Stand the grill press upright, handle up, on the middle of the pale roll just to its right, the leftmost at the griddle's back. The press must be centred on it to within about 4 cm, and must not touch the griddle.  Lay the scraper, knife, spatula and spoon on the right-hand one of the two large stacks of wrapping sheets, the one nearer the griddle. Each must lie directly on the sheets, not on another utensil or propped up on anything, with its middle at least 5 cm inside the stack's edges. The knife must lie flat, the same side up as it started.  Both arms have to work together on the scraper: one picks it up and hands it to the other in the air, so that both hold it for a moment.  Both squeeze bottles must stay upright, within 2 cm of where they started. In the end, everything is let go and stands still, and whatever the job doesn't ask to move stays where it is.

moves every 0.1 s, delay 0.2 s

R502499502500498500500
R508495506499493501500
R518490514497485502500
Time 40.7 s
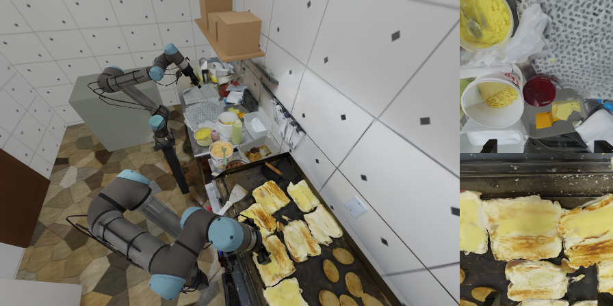C551 R531685290546588515468501595087 L442684561547587515469500595088

R530484525496475503500
R543481538494465504500
R555481553493455504500
R566485570492446505500
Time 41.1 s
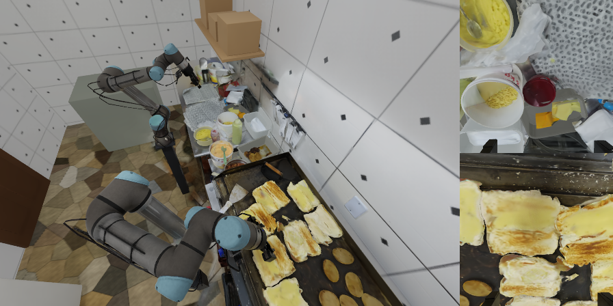C551 R534683293542589518457502590087 L442684561547587515469500595088

R574492588491439505500
R578503609491433504500
R561506590493447503500
R558518606494445503500
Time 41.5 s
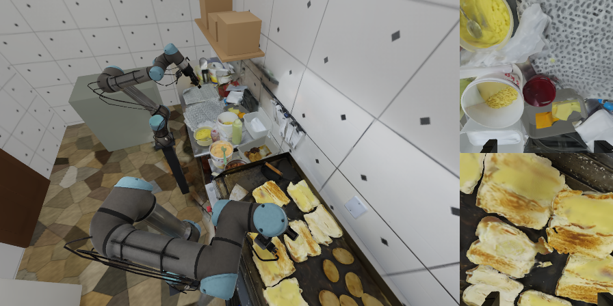C551 R549679308529592527424505565087 L442684561547587515469500595088

R553530622494442503500
R540527600496454502500
R535539619496449502500
R526551633496446502500
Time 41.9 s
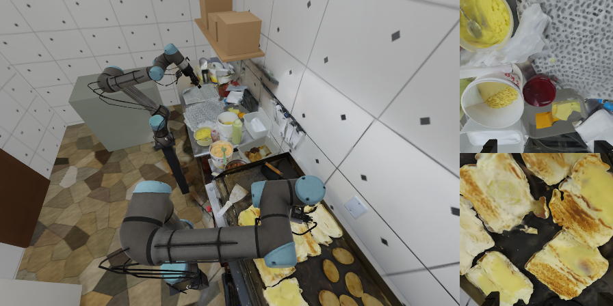C551 R565682332512594532403505522087 L442684561547587515469500595088

R517543609497457502500
R509554622497454502500
R498561627498453502500
R495550600499463502500
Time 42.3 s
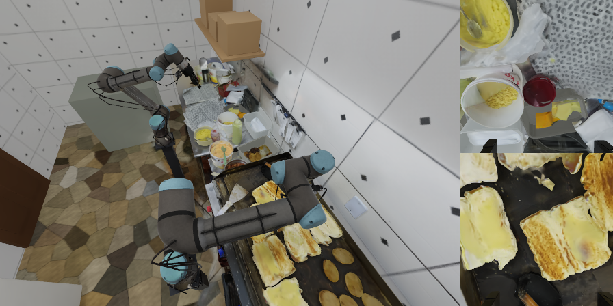C551 R572692361497595531402503481087 L442684561547587515469500595088

R488555603499462502500
R482554597499465502500
R479552589499468502500
R481543572500474502500
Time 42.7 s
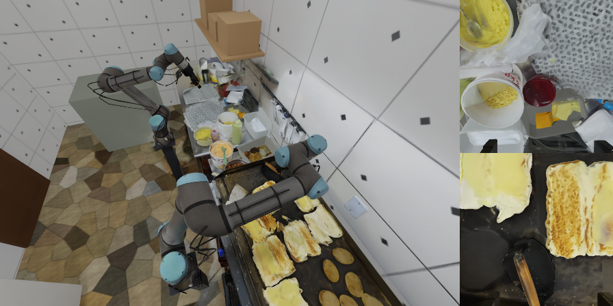C551 R572705387485595527414501449087 L442684561547587515469500595088

R485530548500483501500
R491518528500490501500
R495509515500495500500
R498504507
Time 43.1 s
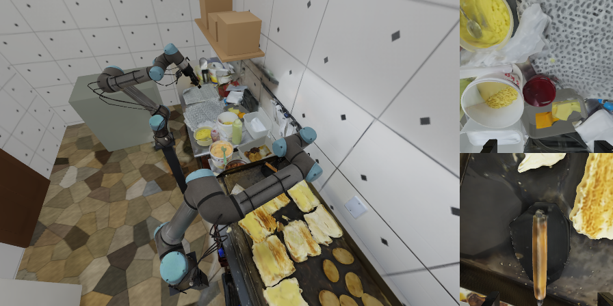C551 R567715405479595522428500431087 L442684561547587515469500595088

R499502504
R500501502
hold
hold
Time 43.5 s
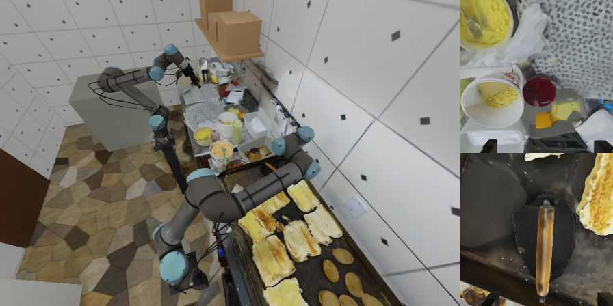C551 R566717408478595522430500429087 L442684561547587515469500595088

hold
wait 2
R500506499500500500461
R500512499500500500461
R500512499500500500461
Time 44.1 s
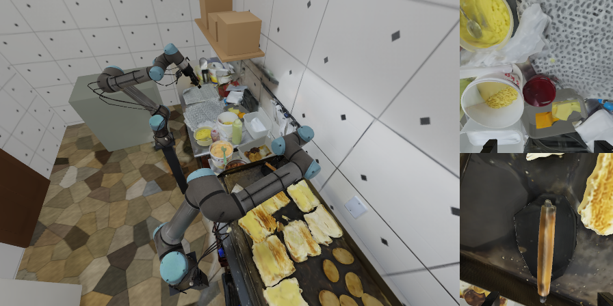C551 R567717408478595521430500429087 L442684561547587515469500595088

R500516498
R500517498500501500470
R500514498500501500484
R500516498
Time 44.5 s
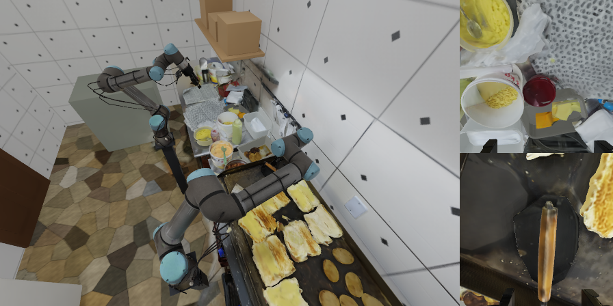C551 R567720408478595521430500428057 L442684561547587515469500595088

R501518498500502500500
R500514498
R501516498
R501517498
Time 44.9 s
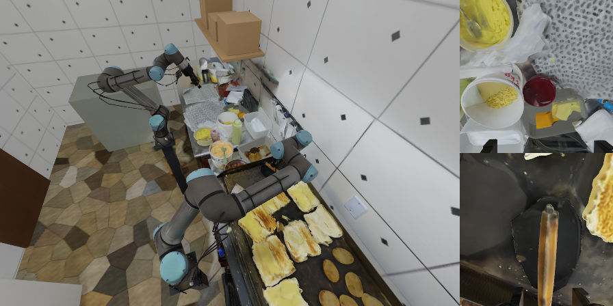C551 R567725408478595522430500429048 L442684561547587515469500595088

R500514499
R500516499
R500518499500501500500
R500515499
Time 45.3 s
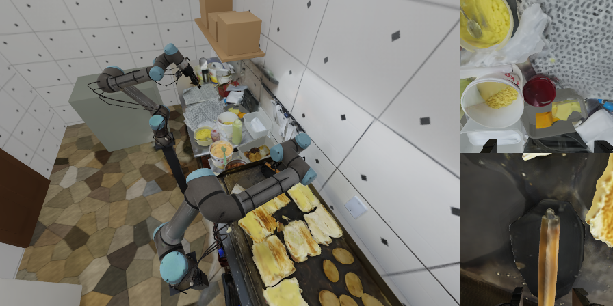C551 R567729408478595522429500430048 L442684561547587515469500595088

R500517499
R500518499
R500515499
R500514499
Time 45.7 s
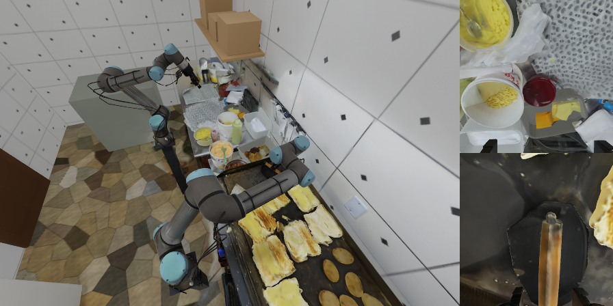C551 R567733408478595522429500430048 L442684561547587515469500595088

R500512499
R499510499500501501460
R499509499500501501460
R499506499500501501460
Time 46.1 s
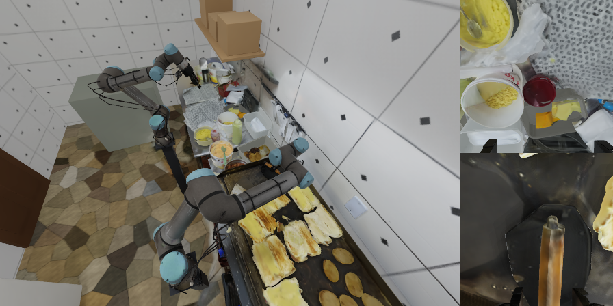C551 R567736408479595522428500430048 L442684561547587515469500595088

R499504499
R500503499500500500461
R500502499500500500475
R500502499500500500479
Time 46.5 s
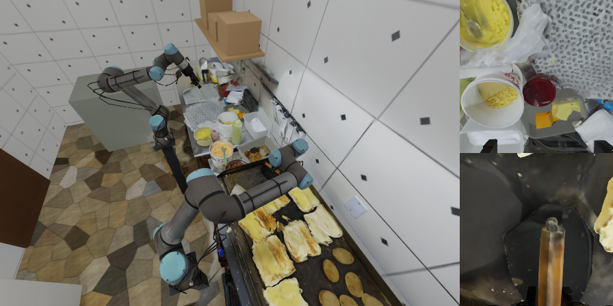C551 R567737408478595522428500431022 L442684561547587515469500595088

R500502499500500500479
R501489498500500500479
R502477496
R504466494
R507457493
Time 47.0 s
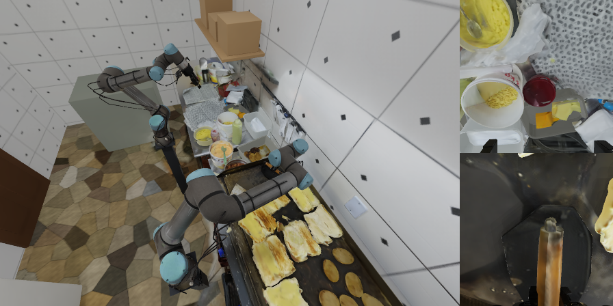C551 R567737408479595522428500430021 L442684561547587515469500595088

R507460492
R507465492
R505475493
R504484495
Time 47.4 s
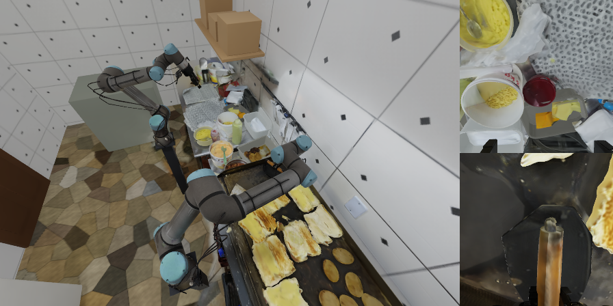C551 R569729406478595522428500430021 L442684561547587515469500595088

R502490497
R501494498
R501497499
R500498499
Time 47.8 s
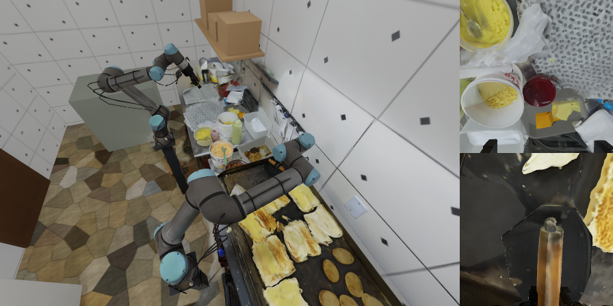C551 R570725405479595522428500430021 L442684561547587515469500595088

hold
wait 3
R526499481500510500490
R579501433500531500490
R578501434500530500490
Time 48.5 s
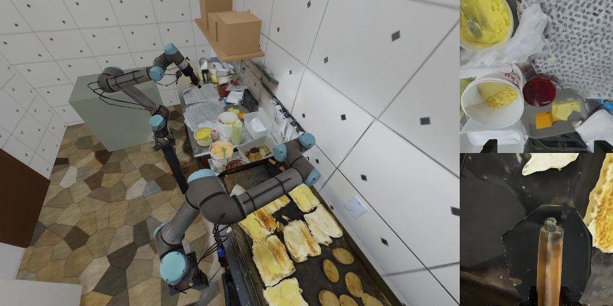C551 R570724404479595522428500431021 L442684561547587515469500595088

R617502390500547500490
R592504411500538500490
R589503406500538500490
R562503432500527500490
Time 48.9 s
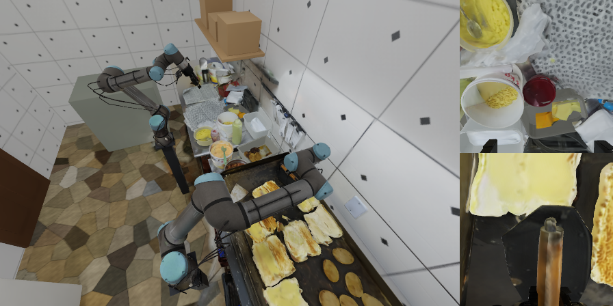C551 R588724388485595527413500451021 L442684561547587515469500595088

R540502454500518500490
R523502474500510500490
R512502487500505500490
R506502494
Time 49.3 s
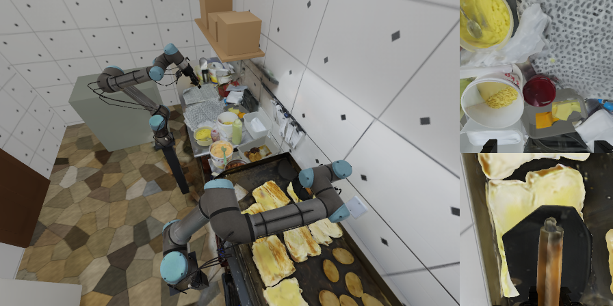C551 R605724370492595530403500474021 L442684561547587515469500595088

R503502498
R502501500
hold
hold
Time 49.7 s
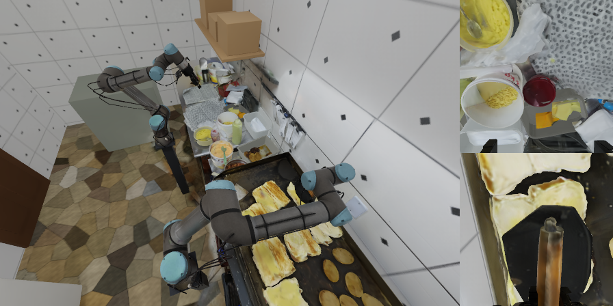C551 R607724368493595530403500477021 L442684561547587515469500595088

hold
hold
hold
hold
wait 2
